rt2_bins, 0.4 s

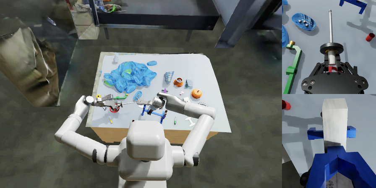R 403 -36 84, 16 24 -96, 96 -27 9, 14. L 451 223 92, 19 -84 -52, -98 -21 -2, 16. Camera -122 19 1243, 51 1 -86, 3 -100 1

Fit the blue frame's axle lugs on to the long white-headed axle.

0 138 130 124 130 131 71 255 128 128 128 128 128 128 255
